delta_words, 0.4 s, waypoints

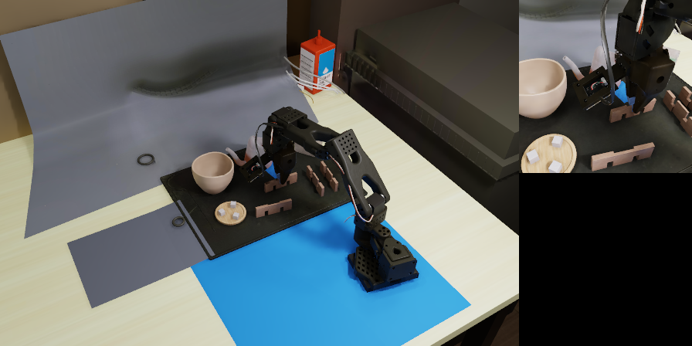R 37 731 823, 1 100 1, 45 1 -89, 3. Camera 758, 0 66 75, 100 0 0

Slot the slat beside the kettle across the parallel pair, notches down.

R right 1 up 12 away 1 tipnear 1 ccw 1 close 3
